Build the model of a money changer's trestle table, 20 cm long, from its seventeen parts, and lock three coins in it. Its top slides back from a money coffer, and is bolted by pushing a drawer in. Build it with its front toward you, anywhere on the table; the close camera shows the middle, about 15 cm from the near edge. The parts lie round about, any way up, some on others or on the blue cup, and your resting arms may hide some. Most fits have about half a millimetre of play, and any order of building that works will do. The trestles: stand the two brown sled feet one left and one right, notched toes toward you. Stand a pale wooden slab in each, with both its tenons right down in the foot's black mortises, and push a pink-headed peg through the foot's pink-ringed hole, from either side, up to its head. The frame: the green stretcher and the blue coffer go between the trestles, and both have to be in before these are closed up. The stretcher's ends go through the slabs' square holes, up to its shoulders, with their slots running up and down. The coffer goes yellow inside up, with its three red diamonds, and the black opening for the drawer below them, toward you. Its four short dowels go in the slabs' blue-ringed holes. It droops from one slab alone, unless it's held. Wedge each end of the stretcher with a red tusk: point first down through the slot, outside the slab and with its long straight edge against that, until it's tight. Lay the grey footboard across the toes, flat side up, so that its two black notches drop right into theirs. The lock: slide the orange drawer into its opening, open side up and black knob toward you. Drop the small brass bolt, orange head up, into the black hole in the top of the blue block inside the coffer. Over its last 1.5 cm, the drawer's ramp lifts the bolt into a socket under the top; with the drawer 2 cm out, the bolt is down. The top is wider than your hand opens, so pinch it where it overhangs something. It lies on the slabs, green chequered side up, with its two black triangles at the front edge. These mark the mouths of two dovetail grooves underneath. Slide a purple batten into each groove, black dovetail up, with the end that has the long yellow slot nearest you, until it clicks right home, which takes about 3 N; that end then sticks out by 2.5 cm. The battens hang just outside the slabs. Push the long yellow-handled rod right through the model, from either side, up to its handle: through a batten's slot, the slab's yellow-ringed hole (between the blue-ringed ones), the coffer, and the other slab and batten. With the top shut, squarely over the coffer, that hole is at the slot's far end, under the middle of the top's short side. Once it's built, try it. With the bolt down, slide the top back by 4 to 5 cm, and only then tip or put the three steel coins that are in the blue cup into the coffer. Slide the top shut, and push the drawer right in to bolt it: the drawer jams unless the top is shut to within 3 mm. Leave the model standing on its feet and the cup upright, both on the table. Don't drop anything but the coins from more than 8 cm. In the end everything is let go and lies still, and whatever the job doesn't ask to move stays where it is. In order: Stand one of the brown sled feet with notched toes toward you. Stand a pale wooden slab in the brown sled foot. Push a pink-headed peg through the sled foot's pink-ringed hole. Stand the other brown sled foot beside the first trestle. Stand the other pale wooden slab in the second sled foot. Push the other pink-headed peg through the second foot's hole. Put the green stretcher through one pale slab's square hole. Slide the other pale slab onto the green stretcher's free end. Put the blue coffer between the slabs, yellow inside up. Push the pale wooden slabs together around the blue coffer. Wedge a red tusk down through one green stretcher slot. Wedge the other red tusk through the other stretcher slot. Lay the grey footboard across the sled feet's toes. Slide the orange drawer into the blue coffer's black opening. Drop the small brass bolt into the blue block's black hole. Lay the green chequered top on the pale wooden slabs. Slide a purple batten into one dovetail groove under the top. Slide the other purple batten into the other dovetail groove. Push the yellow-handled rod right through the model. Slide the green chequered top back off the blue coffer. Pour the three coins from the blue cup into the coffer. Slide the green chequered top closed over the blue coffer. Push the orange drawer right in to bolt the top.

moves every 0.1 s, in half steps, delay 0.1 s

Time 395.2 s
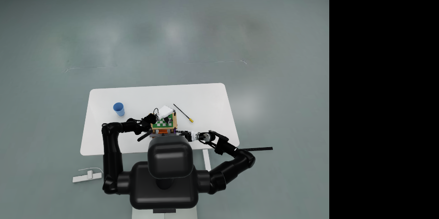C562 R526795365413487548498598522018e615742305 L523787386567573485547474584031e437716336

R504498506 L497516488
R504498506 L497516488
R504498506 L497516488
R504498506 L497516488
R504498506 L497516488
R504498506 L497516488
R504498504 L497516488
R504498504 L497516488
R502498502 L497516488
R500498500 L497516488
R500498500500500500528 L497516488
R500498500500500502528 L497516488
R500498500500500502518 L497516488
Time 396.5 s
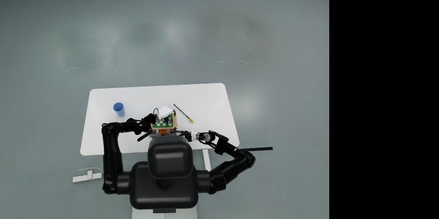C562 R526794366414486549498597523032e615742305 L523787386567573485547474584031e437716336

R498506492498498500505 L497516488
R498506492 L497516488
R498506492 L497516488
R499506490 L497516488
R497506490 L497516488
R497506490 L497516488
R497506490 L497516488
R497506490 L497516488
R497506490 L497516488
R497504492 L497516488
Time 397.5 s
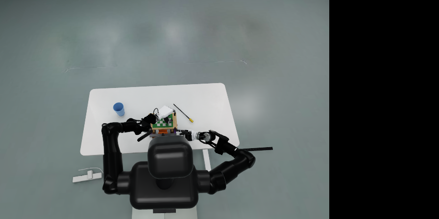C562 R526795366414487549498597523034e615742305 L523787386567573485547474584031e437716336

R498502494 L497516488
L497516488
L497516488
L497516488
L497516488
L497516488
L497516488
L497516488
R508502497 L499514490
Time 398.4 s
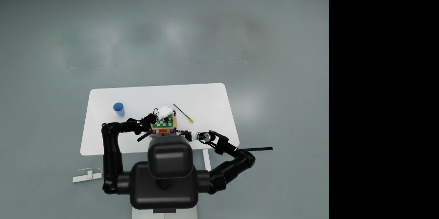C562 R526795365413487548497598522034e615742304 L523787386567573485547474584031e437716336

R515502491 L498510492
R525504486 L498504496
R529504486 L500500498
R525504491 L500498500
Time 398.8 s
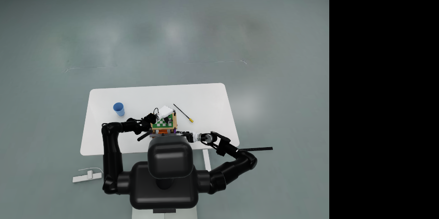C562 R530796363413487548497598522034e616741302 L523787386566573483548476584031e437716336

R510502497 L500490500
L500482502
L500480502
L500484502
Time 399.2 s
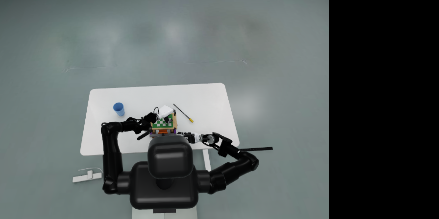C562 R531796362413487548497598522034e617740301 L523785386566574483549476584031e437714336

Re500490508 L500490502
Re500488508 L500490502
R500496504 L500488500
R500496504 L500486500
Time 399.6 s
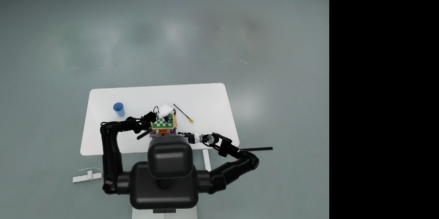C562 R531796362413487548498598522034e617739302 L523783386566574483549476584031e436713336

L500486500
L500492502
Le494506500
hold
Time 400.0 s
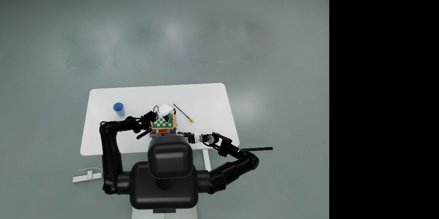C562 R531796362413487548497598522034e617738302 L523781386566573483549476584031e436712336

L496504502
L498504500
hold
hold
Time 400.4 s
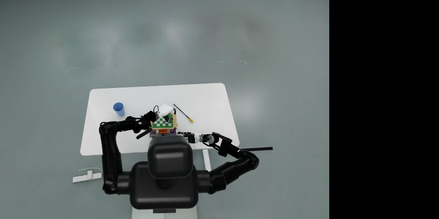C562 R531796362413487548497598522034e617738302 L523781386566573483549476584031e435712335

hold
R508502506504498492505 L474502494504500506500
R513504513509494483505 L446502491507502512500
R519504519511494479507 L432498492509502515500
R519502521513494479506 L428494494511500515500
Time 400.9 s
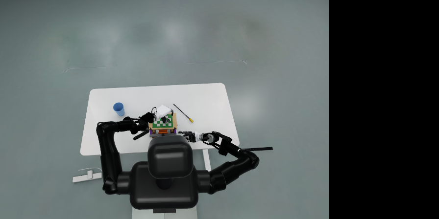C562 R533797364411493545506596527037e617737303 L514783384559579485552477582031e431709334

R521504521513494479505 L428496492511500517500
R519504521511494479506 L428494492509500517500
R519504521511494477506 L431494490507500514500
R519504521513494477500 L429494490507500514500
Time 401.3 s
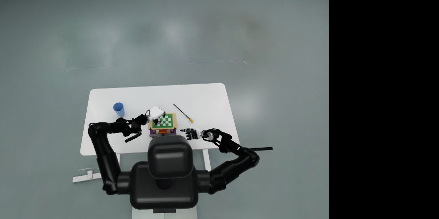C562 R538798369409504540520591536040e616734305 L500783381549586489555479581031e424703330

R509502513507496488500e495480514 L456494495503498508500e469490482
R507502510507496488506e493478516 L456494497503498508500e469492482
R515504519511494481506 L438502490503500512500
R517504523513492479505 L425502489503498514500
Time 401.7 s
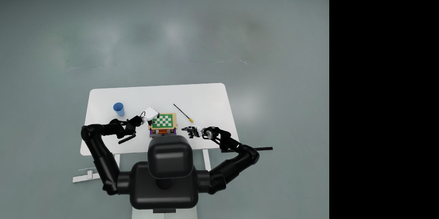C562 R540799372408513538529586543043e616731308 L488784379541591491557481580031e418700326

R507502512507496488500 L458494495502498506500
R509504513507496488505 L458496495502498506500
R513508515509494481505 L441498488501500512500
R517508519511494479500e489478519 L427500487501498514500
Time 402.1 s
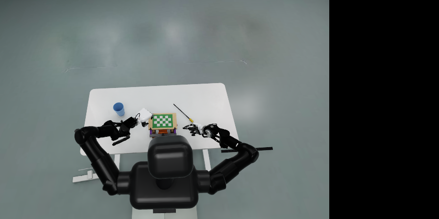C562 R544800375409522535538579549045e614729310 L477785377534594492558485580031e413697322

R507504510507496488500e491478515 L458494495502498506500
R509504515509494487500 L458496495502498506500
R513508519511492481500 L442498490499500510500
R515510521511494479500 L427498489499498510500e460498459
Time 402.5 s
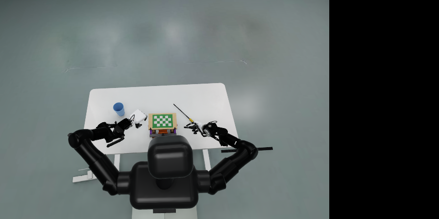C562 R546802378411530533544570556045e613726312 L466785375528596492558489580031e408695317

R507506512507496488500 L456494497502498506500e472502472
R507508510507496488500 L454500493500496504500
R513514515511494481500e485482519 L443502486498498508500
R515514519511492479500e481480523 L425502487497496510500
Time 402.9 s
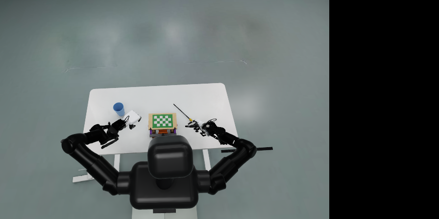C562 R549804380414539532550561561045e611725315 L455786372523597492558493581031e403695311

R507504514509494487500 L456494497
R507506514509496487496 L456496497500496504500
R513514515511494483500 L440498490498498506500
R515518519511492479500 L425500489498496506500
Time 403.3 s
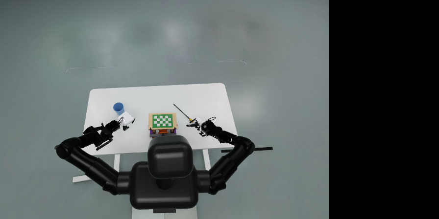C562 R552806384417547532554550568045e608723318 L444786370518598490558497581031e399694305

R519522523514492475500e472492526 L430496494498496506500
R520526527516490469500e466492532 L434498492498496506500
R522528529518488467490 L462496498e484510475
R520528527516490469490 L486496501e489510487
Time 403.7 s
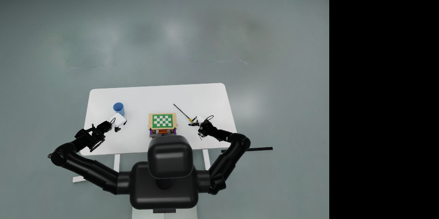C562 R557811390427560533558529576042e603723323 L433785369515598490557500582031e396694299

R511520515509494481500 L496502498
R505516512507494486500 L496502498
R511518515509494485500
R511520513509494485500
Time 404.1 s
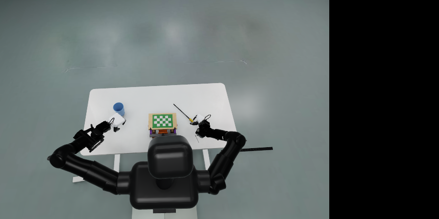C562 R560815393434567535558515580038e599725326 L432786369515598490556500583031e394695298

R508516506507494486500
R506510504502498492500e483500511
R504510504502498494500
R502506508504496492500
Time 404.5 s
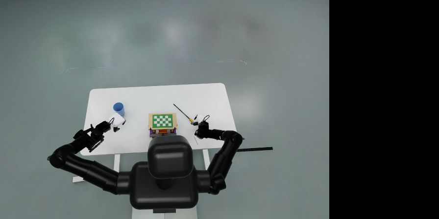C562 R562817395438570536557509582038e596726328 L432786368515598490556500583031e394695298

R502508506504496492500
R504508506504498492500
R504510504504498492500
R502508502502498494500
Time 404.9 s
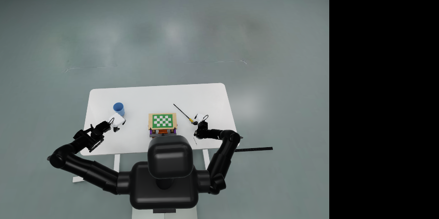C562 R563818396442572537556503583038e594727329 L432786368515598490556500583031e394695298

R500506500
hold
hold
hold
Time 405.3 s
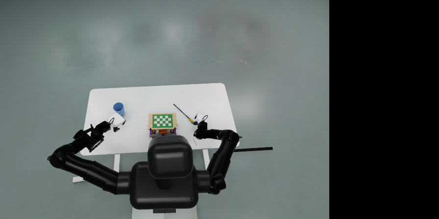C562 R563819396442573537556502583038e593727330 L432786369515598490556500583031e394695298

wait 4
R498504502
R496506504
R490510503
R488512505
R490508503
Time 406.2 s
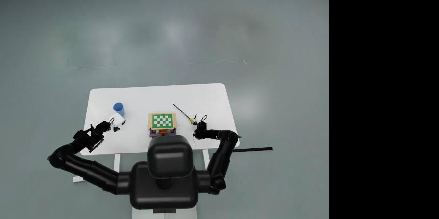C562 R562821397443573537556502583038e592729330 L432786369515598490556500583031e394695298

R490506503
R490508505
R490508505
R492508503
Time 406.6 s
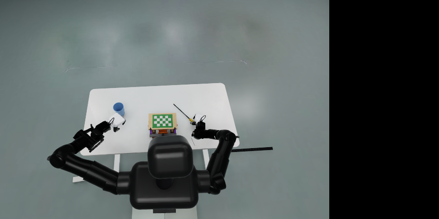C562 R561823398443573537556502583038e590731331 L432786369515598490556500583030e394695298

R492508503500498502500
R494504504500498502495
R496500502500500502495
R496500500500500502489
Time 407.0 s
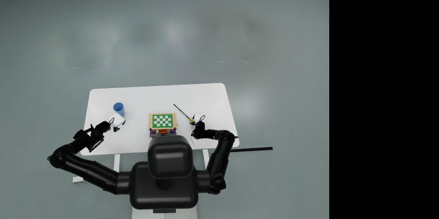C562 R560824399442573537555502583033e590732331 L432786369515598490556500583030e394695298

R498500500500500500489
R498500500500500500489
R498498500500500500490
R500498502500500500492
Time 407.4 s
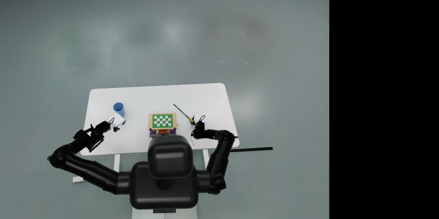C562 R560824398442573536555502583016e589732331 L432786369515598490556500583030e394695298

R500498502500500500494
R498498502500500500495
R498498502500500502495
R498498502500500502505
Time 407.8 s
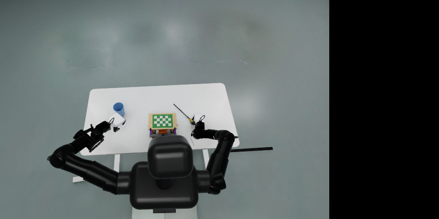C562 R560824398442573536555502583015e589732331 L432786369515598490556500583030e394695298

hold
hold
hold
R504486500 L528494504
R506472498502498500500 L554488507
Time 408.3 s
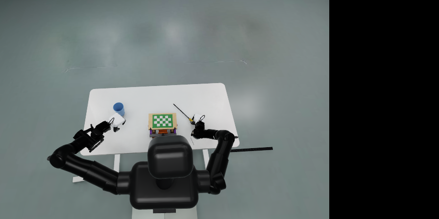C562 R560823398441573536555503583015e591731330 L433785369515598490555500583030e395695299

R522464497504492498500 L574488505498504498488
R538464494508488497500 L576490505498506498488
R547464493508488497500 L576490505
R530478496504494498500 L548496501
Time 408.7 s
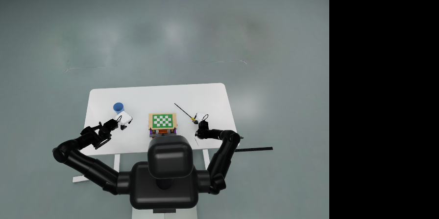C562 R565816397440572535548498587015e596726328 L448782371516598490557499582019e399693304

R536478494506490496500 L548500499496504500493
R547474489510482495500 L562500504496502498493
R567468488512482495500e561488450 L576500505496504498500e529506542
R545478493508488497500e547500461 L548504499e516508527
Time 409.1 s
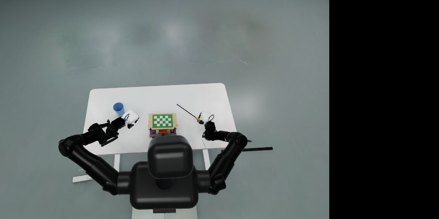C562 R574811396438571532537490592015e603722322 L460780372518598488558499581012e404693311

R543484491506492498500 L542514497494502500500
R539478488510482497500 L558512504494502498500
R553474487512480495500 L576512505494506498500
R539484490506490496500 L548512501494504500500
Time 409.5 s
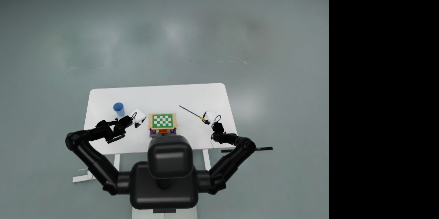C562 R582806394436571530526483595015e611721315 L471782373519597485559501581012e410694317

R531486492506490496500e524504467 L546516499494504500500
R525480490510482497500e526506464 L560520504492502498500
R541480486512484495500 L574522503490504497500
R527488492508490497500 L544518499494504500500
